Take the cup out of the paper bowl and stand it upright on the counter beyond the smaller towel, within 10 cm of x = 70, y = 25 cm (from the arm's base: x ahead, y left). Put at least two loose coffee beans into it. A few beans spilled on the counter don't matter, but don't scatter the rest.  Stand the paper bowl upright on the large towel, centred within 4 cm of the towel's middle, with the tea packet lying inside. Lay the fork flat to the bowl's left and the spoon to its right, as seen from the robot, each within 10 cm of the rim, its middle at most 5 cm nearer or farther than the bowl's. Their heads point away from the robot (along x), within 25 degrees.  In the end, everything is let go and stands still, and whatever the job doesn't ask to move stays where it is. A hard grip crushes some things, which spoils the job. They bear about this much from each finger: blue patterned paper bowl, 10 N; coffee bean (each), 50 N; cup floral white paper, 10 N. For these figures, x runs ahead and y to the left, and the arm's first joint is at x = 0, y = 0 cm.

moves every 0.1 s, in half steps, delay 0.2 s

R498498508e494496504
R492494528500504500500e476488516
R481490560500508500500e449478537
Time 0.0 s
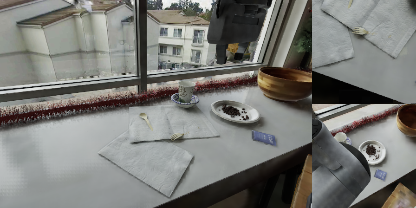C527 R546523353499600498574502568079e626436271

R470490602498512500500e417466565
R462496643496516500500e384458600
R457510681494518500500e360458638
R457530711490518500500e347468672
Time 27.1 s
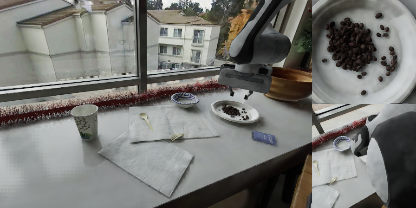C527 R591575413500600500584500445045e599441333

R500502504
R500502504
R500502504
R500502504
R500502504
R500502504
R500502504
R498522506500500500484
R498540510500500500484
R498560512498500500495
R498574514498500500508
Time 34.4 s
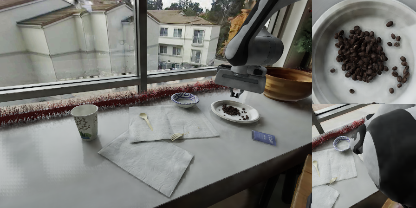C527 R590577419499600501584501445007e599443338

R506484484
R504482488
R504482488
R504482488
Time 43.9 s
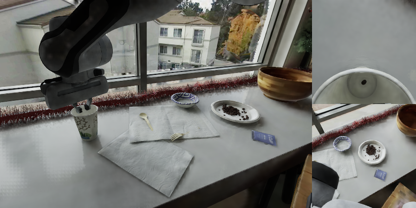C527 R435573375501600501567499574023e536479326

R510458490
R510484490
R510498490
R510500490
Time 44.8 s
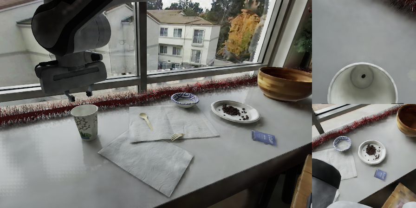C527 R435562375501600501568499574047e538475325

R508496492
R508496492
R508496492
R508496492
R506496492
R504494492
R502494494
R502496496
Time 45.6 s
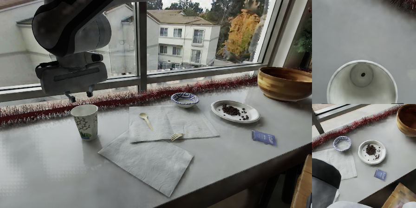C527 R436562375501600501567499574047e538474325

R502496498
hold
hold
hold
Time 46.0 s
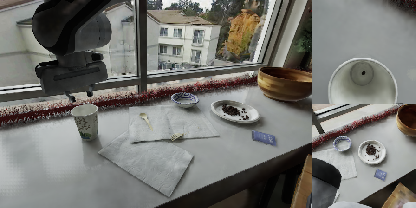C527 R436562374501600500567499574047e538473325

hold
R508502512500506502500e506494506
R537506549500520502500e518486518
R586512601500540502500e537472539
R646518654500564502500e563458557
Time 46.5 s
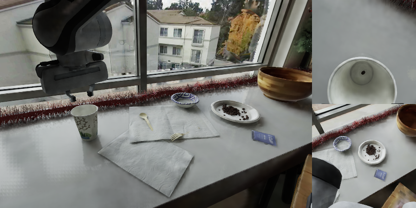C527 R437562375501600500568499573047e540473326

R709522693500586502500e589442569
R670516643500568502500e573450551
R710516639500578502500e589440547
R750518626500594500500e605432540
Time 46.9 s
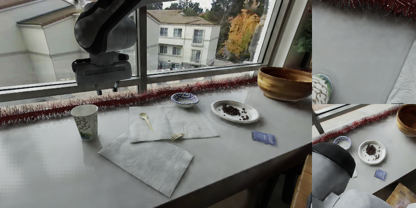C527 R457565398501600500586499552047e547468333

R693512581500576500500e582444523
R745516582500588500500e602436522
R785518568502602500500e616432512
R719512539502582500500e590444503
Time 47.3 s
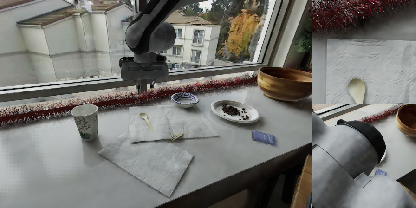C527 R491569419501600499599499514047e561461341

R756514524502590500500e604440496
R770514500502598500500e608440484
R790516474504608500500e614438472
R712508469502580500500e584452473
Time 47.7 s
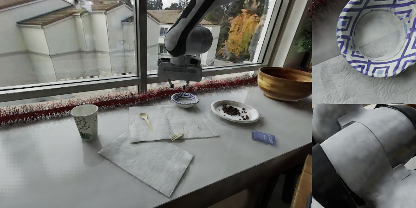C527 R531572429501600499595499470047e576454344

R695504453504576500500e577456465
R659502444504570500500e563460463
R637502442504566500500e553466463
R603500454502550500500e538474471
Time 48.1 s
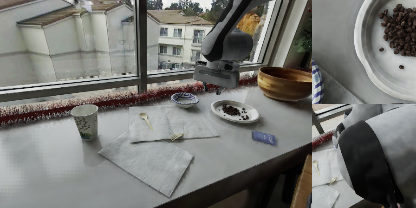C527 R569575425500600498574499433047e591447341

R554496475504532500500e522484480
R516492492504518500500
R494492504504510500500
R488494508502508500500
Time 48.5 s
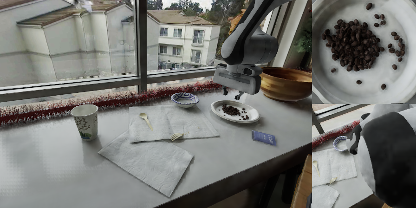C527 R585576418500600498557499418047e597443338

R492496510502506500500
R494498512502506500500
R496498512502506500500
R496498512502506500500
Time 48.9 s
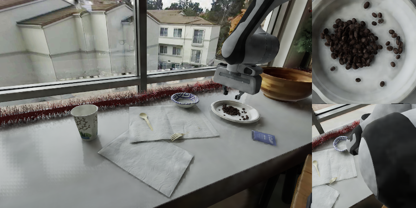C527 R585576417500600499556499417047e597443337

R496498512502506500500
R496498512502506500500
R496498512
R498498510
R498500510
R500500508
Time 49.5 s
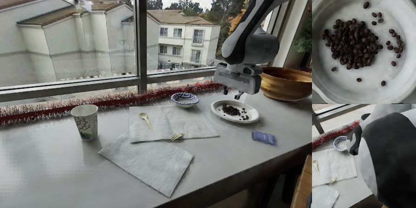C527 R584576417500600499554500416047e597443337

R500500508
R500500508
R500500508
R500502506
R500502506
R500502506
R500502506
R500502506
R500502504
R500504502
